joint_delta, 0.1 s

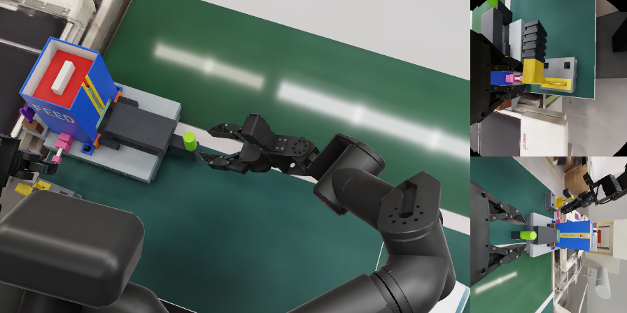R joints 79 -135 -37 -98 -68 -24 26, 418 -26 147, 1 86 -50, 100 0 1, 51. L joints 89 82 66 -143 -58 -31 -56, 258 304 110, 29 0 -96, -1 100 0, 28. Camera 51 -217 1200, 32 11 -94, 34 -94 0

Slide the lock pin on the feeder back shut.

L509518486512482520509513
